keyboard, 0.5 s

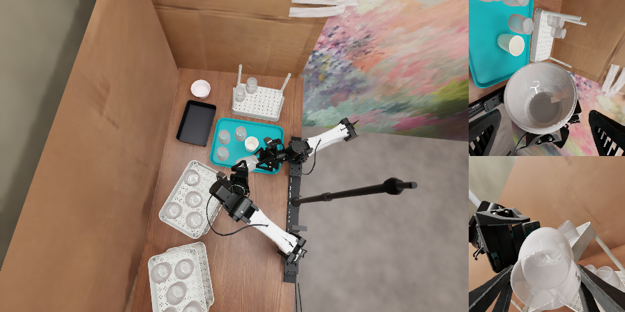R 92 981 246, -93 -24 -27, -36 65 67, 59. L 43 954 203, 27 50 82, -8 -84 54, 90. Camera 1310, 0 96 27, 100 0 0

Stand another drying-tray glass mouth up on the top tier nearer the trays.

R> x18 L> d7 f10 w20 x1
